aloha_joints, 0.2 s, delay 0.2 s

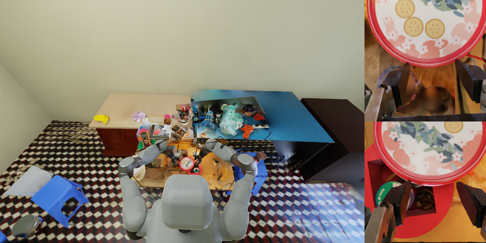R joints 22 61 -85 61 47 -17 -55, 552 -88 70, -6 38 -92, 100 -2 -7, 57. L joints -7 -62 63 -58 -33 16 59, 548 59 47, -7 -47 -88, -100 -1 9, 54. Camera -114 9 1317, 69 2 -72, 4 -100 1
[-0.129, -1.074, 1.105, -1.016, -0.569, 0.287, 1.028, 0.53, 0.376, 1.059, -1.475, 1.070, 0.812, -0.288, -0.956, 0.56]

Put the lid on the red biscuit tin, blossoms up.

[-0.199, -1.056, 1.125, -1.180, -0.529, 0.451, 0.978, 0.53, 0.362, 0.966, -1.441, 1.151, 0.827, -0.199, -0.911, 0.56]
